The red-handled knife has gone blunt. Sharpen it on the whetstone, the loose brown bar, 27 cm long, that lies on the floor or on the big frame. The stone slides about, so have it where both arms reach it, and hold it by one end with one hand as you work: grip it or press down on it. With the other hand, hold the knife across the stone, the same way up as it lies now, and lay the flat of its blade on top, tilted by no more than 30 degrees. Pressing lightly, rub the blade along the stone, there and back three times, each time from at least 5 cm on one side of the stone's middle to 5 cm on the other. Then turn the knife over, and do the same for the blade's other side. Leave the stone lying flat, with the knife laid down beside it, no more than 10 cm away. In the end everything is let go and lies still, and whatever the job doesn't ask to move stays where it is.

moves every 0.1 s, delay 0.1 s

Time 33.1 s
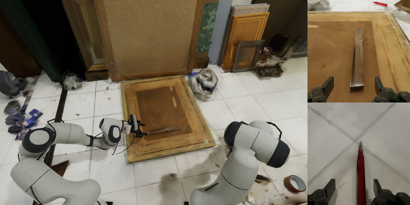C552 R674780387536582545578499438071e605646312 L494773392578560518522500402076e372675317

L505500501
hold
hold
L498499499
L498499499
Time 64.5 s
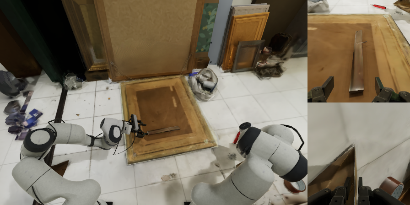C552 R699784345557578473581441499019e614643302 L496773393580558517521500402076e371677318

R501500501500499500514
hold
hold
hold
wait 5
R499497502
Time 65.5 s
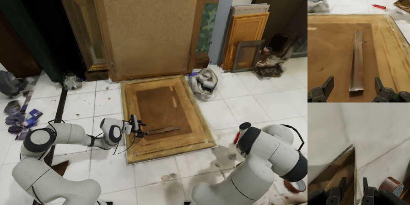C552 R699784345557578473581441500034e614643302 L496773393580558517521500402076e371677318

R497495504
R491487508
R485481511
R479477515503502501509
R475476515505504503509
R473482516511506505516
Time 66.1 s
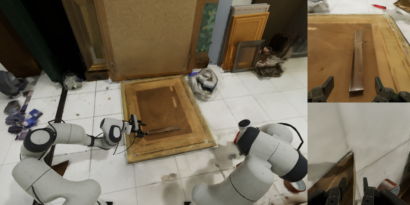C552 R697779350558578476580441499039e611641301 L496773393580558517521500402076e371677318

R473488516515507507508
R473495518520508508516
R473499520523510509509
R474502521525511510517
R475502521525512510509
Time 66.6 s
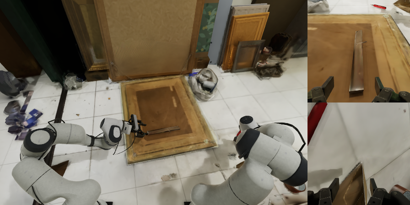C552 R689774361551586490584448483060e608637297 L496773393580558517521500402076e371677318

R476502522525512510513
R475501522525513510505
R475501523526513510506
R475500523526513510500
R476500523526512511500
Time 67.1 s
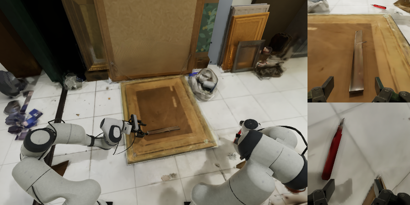C552 R681774372542590513585467459074e608637295 L496773393580558517521500402076e371677318

R478501522525512510500
R481504521523511509500
R484508520520510508500
R487512518514507507500
R492517516509505505500e487520539
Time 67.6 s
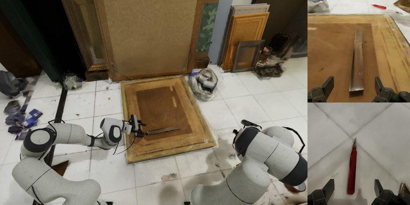C552 R674772381536586537581491443075e607638299 L496773393580558517521500402076e371677318

R497519514506504504500
R503518512505504503500
R506516509504503502500
R508513508503502501500
R509512507
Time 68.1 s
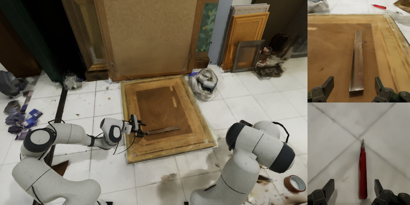C552 R671775385533584542579500439075e604642308 L496773393580558517521500402076e371677318

R509513507
R509513507
R508512505
R507510504
R506509503
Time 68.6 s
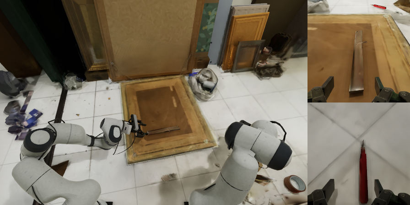C552 R672777386533584543579500439075e604644310 L496773393580558517521500402076e371677318

R506507503
R506507502
R506507502
R505507502
R503505501
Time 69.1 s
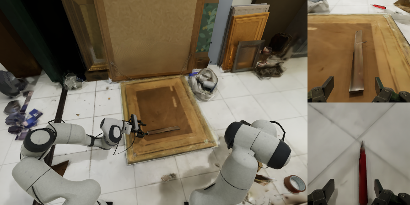C552 R673778387533584543579501438075e604645311 L496773393580558517521500402076e371677318

R501503501
hold
hold
R500498499
R500498499
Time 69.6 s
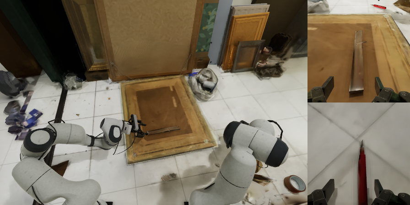C552 R674780387533584543579500439075e605647313 L496773393580558517521500402076e371677318

R500498499
R499498499
R499498499
R499498499
R499498499
R499498499
R499498499
R499498499
R499498499
R499498499
hold
R499500498
R499501498
R499501498
R499501498
R502503499
R506505501
R513510505 L501503500
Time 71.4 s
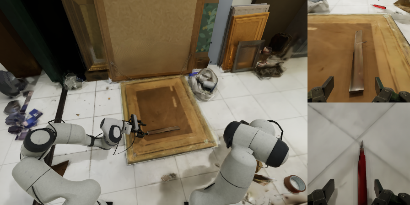C552 R674779387533584543579501438075e605647313 L496773393580558517521500402076e371678318

R520516510499498500500 L502505500
R525522515499498499488 L505512500500500500492
R527527518499498499488 L507517500500501500492
R522527517500498499489 L507519500501501500492
R515529517499498499489 L508522501501500501492
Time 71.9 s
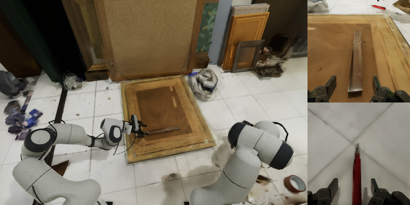C552 R679782388533584543579501438063e610649312 L497774392581557516521499402068e371679319

R511528517500498500489e517526514 L508522502501500501493
R508525517500498500490e515523512 L508521503501500501493
R508521515 L506518504
R510519512500499500494 L505516505502499502495
R510518512500500500494 L504515505502499502494
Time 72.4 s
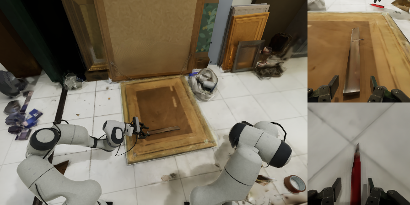C552 R681787391533584543580500440052e614654315 L499779392581556515519498402061e372684321

R510519512500500500495 L504515504502499502495
R509518511 L503513504
R508518510 L502512504
R507517510 L501511505
R506515509500500499481 L500509504501499502484
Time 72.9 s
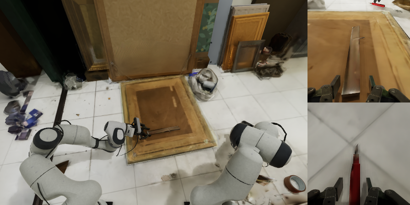C552 R683790393533584543580500439046e616656316 L501782392581556515520498402055e373686323

R506514508500500499481 L500508504502499503484
R505513508500500499482 L499507504502500503484
R504512508 L499507503501500503500
R503511508e504511507 L499507503
R503510507 L499507502
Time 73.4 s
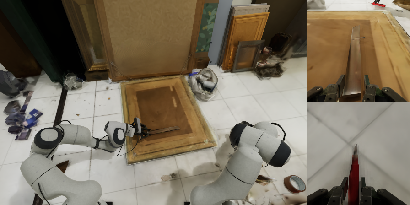C552 R684791393533584543579500439027e616658317 L501783392581556516520499402039e374687324

R501509505 L498506501
R499505503 L498503500
L498499500
R500497501 L497497500
R500496500 L497497500
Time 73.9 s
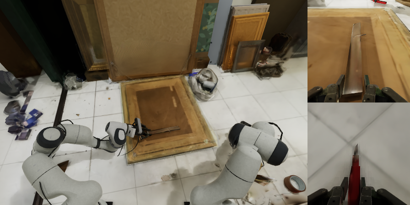C552 R684794395533584543580499440027e617660318 L502785393580557516520499402039e375687325

R499497499501500501493 L497497500501500501493
R499497498500500501493 L498498499500500501493
R499497498500500501494 L498498499500500501494
R500497497e501498498 L498498498
R500497497 L499498497
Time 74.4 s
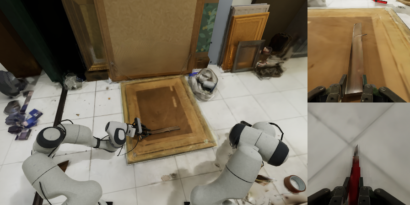C552 R684794395533584543580500439020e617660318 L501785394580557517520500402032e375687325

R499497498 L500499497
R500497498 L501499496
R501498498 L501499496
R501499499 L501499496
L500499498
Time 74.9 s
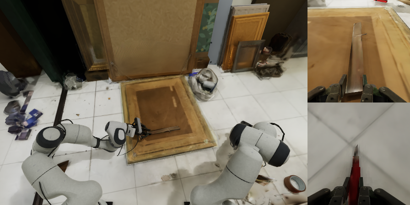C552 R684793395532584543580500440020e618660317 L501784393580558517520501402032e375686325

R500500501500500500493 L500499499499500499493
R499500501500500500493 L500499499499499499493
R499501501500500500493 L500499500499499499493
hold
hold
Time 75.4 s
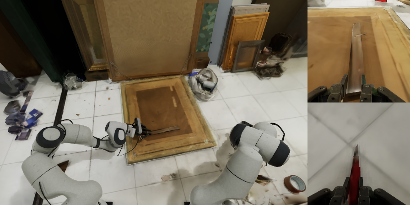C552 R684793395533584543580500439020e618660317 L501784393580558516520500402028e375686325

hold
hold
hold
hold
hold
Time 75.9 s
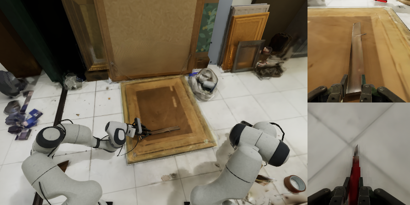C552 R684793395533584543580500439020e617660318 L501784393580558516520500402028e375686325

R500501500500500500481 L500499500500500499473
L500499501500500500473
L501499501500500500473
hold
hold
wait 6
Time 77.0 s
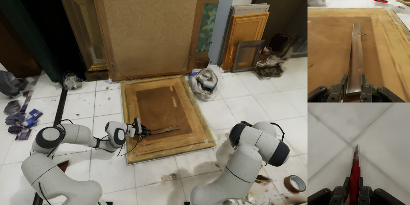C552 R684793395533584543580500440020e618659316 L501784393580558516521499402028e375686324

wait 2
R500496500
R500492500
R495479500500498500490
R490466500499497500490
R477450498497494500490
R468437494496492500490
R457431489495490500490
R449430484494487500490
R445447480493486499490
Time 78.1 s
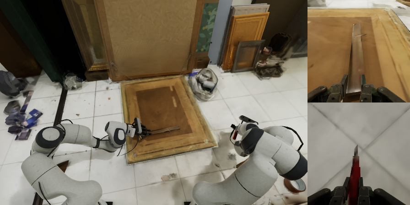C552 R675779399528585544584501445019e620649303 L501784393580558516521499402028e375686324

R444464478493487500490
R446479479493489500490
R448488482493490500490
R450491484493491499490
R451492485494491498490
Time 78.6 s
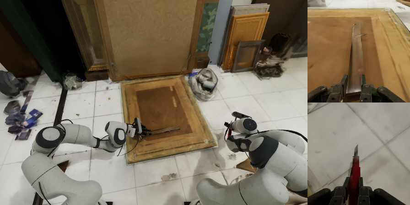C552 R655768397520588543591500458019e616638290 L501784393580558516520499402028e375686324

R465491486495493498490
R466490486495493497490 L499501500
R465490486495493497490 L498501500
R460490486495492497490 L498501500
R469490487496493497490 L498501500
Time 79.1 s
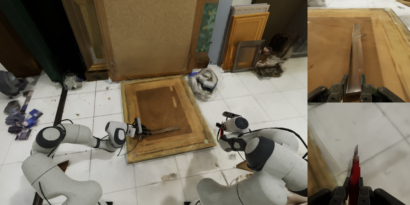C552 R639769396515590540594500466019e611635289 L501784393580558516520499402028e375686325

R468490486496493497490 L498501500
R467490486495493497490 L499501500
R461491486495492497490 L499501500
R470491487496493496490 L499501500
R469491487496493496490
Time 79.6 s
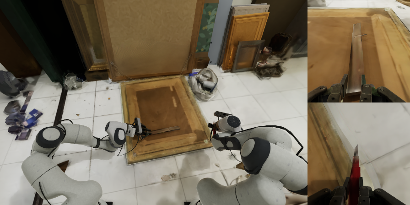C552 R623768395510592538597500475019e606633288 L501784393580558516520499402028e375686325

R469491487496493496490
R463491487495492496490e465487492
R472491488496493496490e468488492
R471492488496492495490
R468492488496492495490
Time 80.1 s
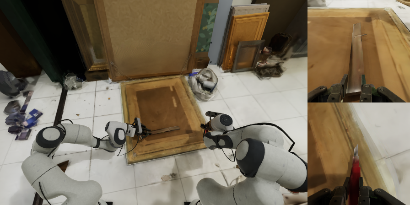C552 R609768394505593536599501483019e601631288 L501784393580558516520500402028e375686325

R461492489495491495490
R470492490496493495490
R469492490496493495490
R469492490496492495490
R463493490496491495490
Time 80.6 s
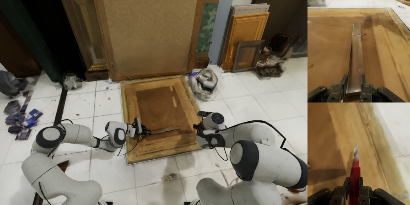C552 R594768393502595532600501491019e596629288 L501784393580558516520500402028e375686325

R472493492497493495490
R471493492497493495490
R469494492497493495490
R463494492496491495490
R472494493497493495490
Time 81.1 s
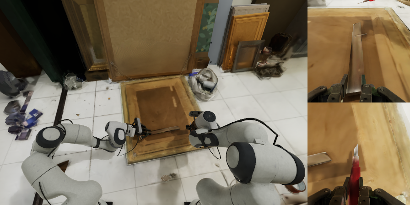C552 R579768391498596528600502500019e593629288 L501784393580558516520500402028e375686325

R470493495497493496490
R468492496498493496490
R462492497497492496490e478496498
R470492499498493496490
R469493500498493496490
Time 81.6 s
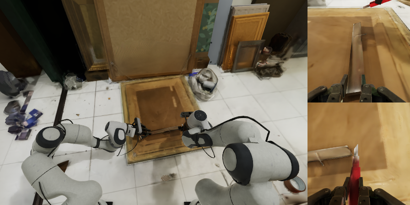C552 R565768389496597524600502509019e590629289 L501784393580558516520500402028e375686325

R473494502498493496490
R475496502498494497490
R478497503498496497490
R482502504499496498490
R487506504499497499490
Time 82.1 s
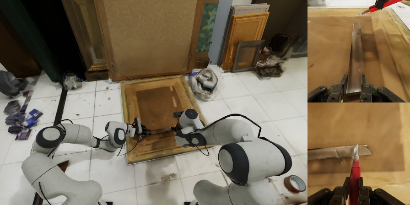C552 R553768388496598521599500516019e587629291 L501784393580558516520500402028e375686325

R490508504
R492508505
R493507506499498500490
R494503506
R496503506
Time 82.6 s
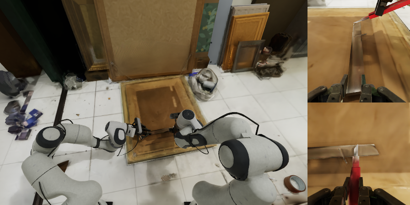C552 R550772387496598520598501518019e588631295 L501784393580558516520500402028e375686325

R498503506
R499505506
R499503506
R499500507
R498497507
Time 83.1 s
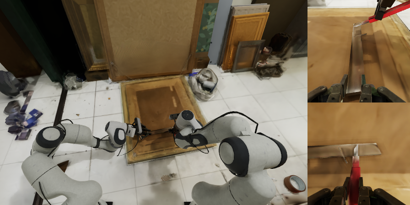C552 R550775387496598519598501518019e590632297 L501784393580558516520500402028e375686325

R499496507
R499496507
R499496506
R499496505
R499498503
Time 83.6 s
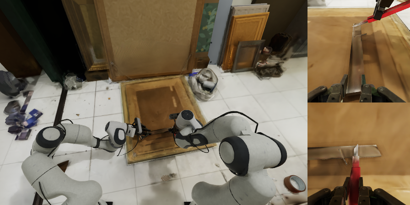C552 R549774388496598520598501519019e590632298 L501784393580558516520500402028e375686325

hold
hold
hold
hold
hold
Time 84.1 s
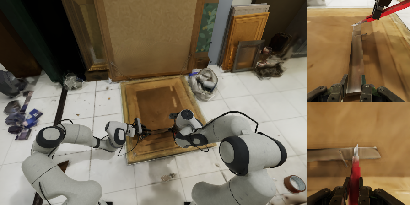C552 R549774389496598520598500519019e590632298 L501784393580558516520500402028e375686325

hold
hold
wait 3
R500504503498500499490
R500509506496501499490
R499509506494500499490
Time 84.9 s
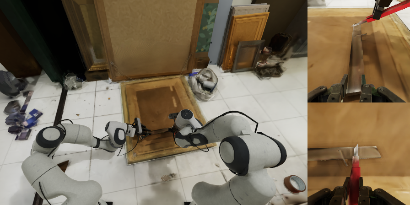C552 R549774389497598519598499519019e590633299 L501784393580558516520500402028e375686325

R498509505493500499490
R490507501491500499490
R481505497489500499490
R467503492489499499490
R454502488490500500490
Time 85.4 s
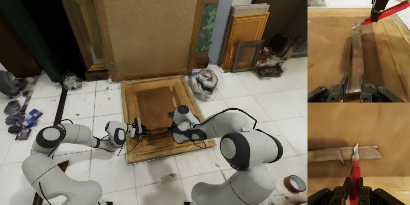C552 R548776390501599510598498519020e592636303 L501784393580558516520500402028e375686325

R453502487492500501490
R451502486494501501490
R452502485495501501490
R451501485496501502490
R463501488497501502490e484502506
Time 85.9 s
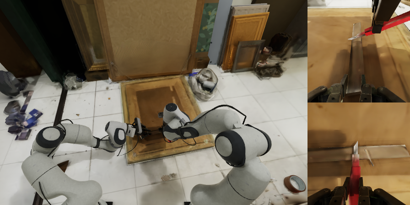C552 R531776386502600504598497520019e588638308 L501784393580558516520500402028e375686325

R463501488497501502490e483503506
R462501488496501501490
R463502489496501500490
R464502490496501500490
R467503491496501501490
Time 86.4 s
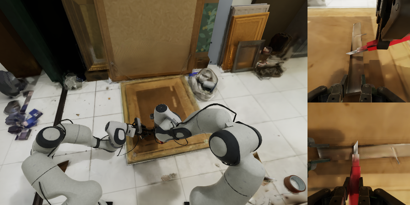C552 R517775383502600502598498520019e583639311 L501784393580558516520500402028e375686325

R485503495496501501490
R501504499496501501490
R522504504496501501490
R536505506495501501490
R545504507495500502490
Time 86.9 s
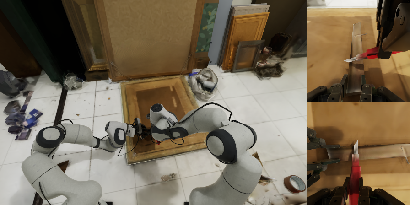C552 R514776383503600500598497519019e582641313 L501784393580558516520500402028e375686325

R549503507495499502490e512494491
R543503504496499502490e509493490
R543502501497498501490
R544500501
R540498500
